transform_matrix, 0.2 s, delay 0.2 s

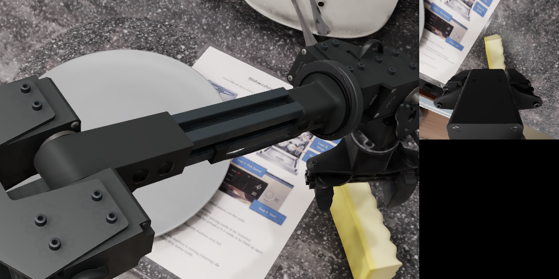R 314 -125 95, 1 -3 -100, 59 -81 3, 52. Camera 21 -160 579, 45 31 -83, 56 -83 0
matrix: 0.806 0.592 0.009 0.314 0.592 -0.805 -0.034 -0.125 -0.013 0.033 -0.999 0.095; gripper: 0.052

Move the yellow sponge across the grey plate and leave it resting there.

matrix: 0.753 0.658 0.000 0.313 0.658 -0.753 -0.011 -0.138 -0.007 0.008 -1.000 0.090
